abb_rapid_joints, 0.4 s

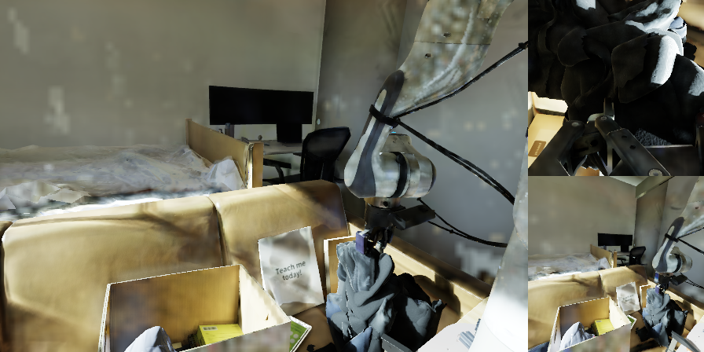R joints 7 6 -27 -161 14 167 -32, 341 -145 342, 1 0 -100, -1 100 0, 59. Camera -38 457 762, 81 -51 -28, -53 -85 2
MoveAbsJ [7.5,6.3,-27.3,-161.2,13.6,167.1,-32.3], vmax, fine, tool0;
g_MoveTo 58.7;

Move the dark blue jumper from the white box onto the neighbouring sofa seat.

MoveAbsJ [7.1,7.7,-27.0,-160.4,14.2,166.7,-33.0], vmax, fine, tool0;
g_MoveTo 20.1;
